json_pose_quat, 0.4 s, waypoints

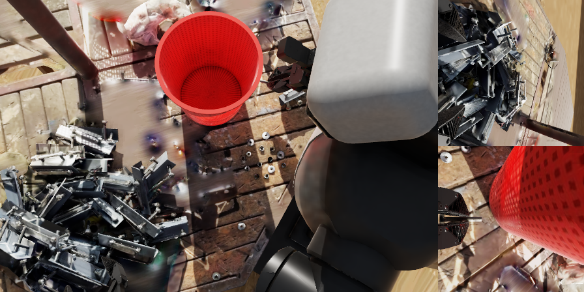R 230 -194 83, 51 16 -85, 28 -96 -1, 7. L 368 448 199, 76 -29 -58, -35 -94 2, 92. Camera 160 203 1162, 9 -16 -98, -86 -51 0
{"right": {"position": [0.230, -0.194, 0.083], "rotation": [0.043, -0.951, -0.136, -0.274], "gripper": 0.007}, "left": {"position": [0.368, 0.448, 0.199], "rotation": [0.087, 0.877, -0.153, 0.448], "gripper": 0.092}}

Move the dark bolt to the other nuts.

{"right": {"position": [0.208, -0.112, 0.100], "rotation": [0.082, -0.908, -0.310, -0.269], "gripper": 0.000}}
